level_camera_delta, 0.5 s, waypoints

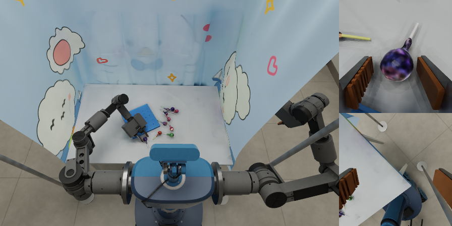R 520 847 475, -1 95 30, 71 22 -67, 68. L -139 1208 520, 54 68 -49, -67 0 -74, 40. Camera 1229, 2 86 50, 100 -2 0

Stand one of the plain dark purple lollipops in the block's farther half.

L500500496497512497501
